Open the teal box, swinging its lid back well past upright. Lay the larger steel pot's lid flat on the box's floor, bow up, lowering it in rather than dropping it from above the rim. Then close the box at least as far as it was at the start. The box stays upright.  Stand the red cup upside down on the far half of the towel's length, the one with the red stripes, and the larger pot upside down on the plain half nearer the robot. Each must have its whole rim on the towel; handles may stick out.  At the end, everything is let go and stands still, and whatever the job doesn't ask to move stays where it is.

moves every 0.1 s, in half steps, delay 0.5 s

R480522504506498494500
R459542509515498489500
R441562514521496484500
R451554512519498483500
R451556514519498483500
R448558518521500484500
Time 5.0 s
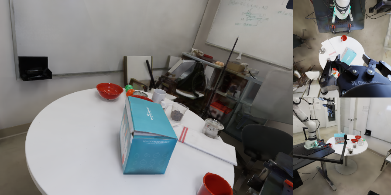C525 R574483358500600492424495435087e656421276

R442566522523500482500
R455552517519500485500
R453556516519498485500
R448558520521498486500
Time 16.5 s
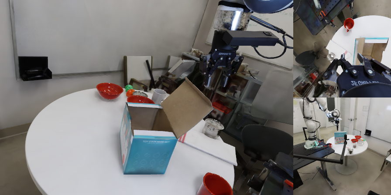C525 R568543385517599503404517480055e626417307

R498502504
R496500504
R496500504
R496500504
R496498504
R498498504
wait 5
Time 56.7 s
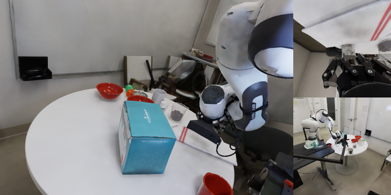C525 R607608432544569557421500561061e560486325

R505512508500502500500
R511522515
R514528521500504500500
R512532525
R510530527
R508530527
R506528525
R504526522
R504528520
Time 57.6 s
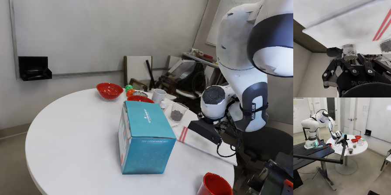C525 R609609432545570556422500563061e560486326

R506528523
R504526520
R503522516
R499520514
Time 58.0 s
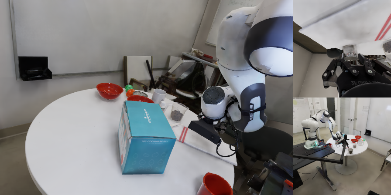C525 R610612434545571555423500564061e562488330

R497518512
R497518512
R499516512
R499516510
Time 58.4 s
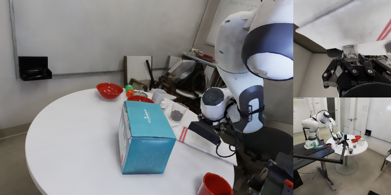C525 R611613435545570555423500564061e562489331

R499512508
R500508504
hold
hold
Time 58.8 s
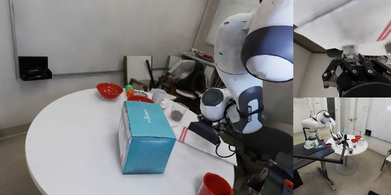C525 R611614436545570555423500564061e562490331

R500496500
R500494500
R500494500
R500494498
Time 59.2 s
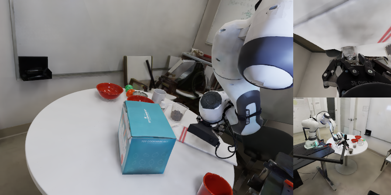C525 R611616437545569556422501562061e562493331

R500494498
R500494498
R500496498
R500496498
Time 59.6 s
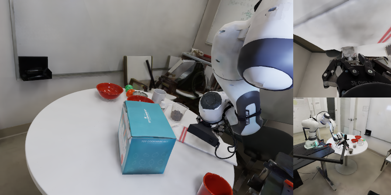C525 R611616437545569556422500562061e562494331

R500496498
R500498496
R500498496
R500498496
R500498496
R500498496
R500498496
R500498496500500500460
R500498496500500500460
R500498498500500500460
R498498498500500498460
R498498500500500498460
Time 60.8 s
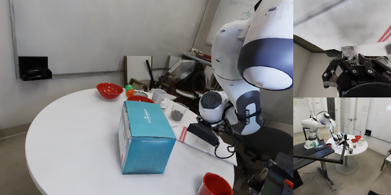C525 R611616437545569556422500563061e562494331

R500500500500500498464
R502500500500500498464
R502500500500500498464
hold
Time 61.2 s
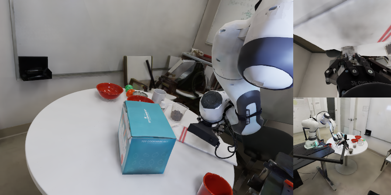C525 R611616437545570556422499563038e562493331

hold
hold
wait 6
R500472500
R500442500
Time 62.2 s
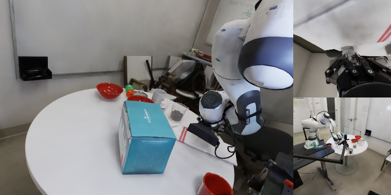C525 R611616437545569556422500563036e562493331

R500438498493490489490
R500444496488478479490
R503460490484470471490
R505470490483466465490
R505478490483464463490
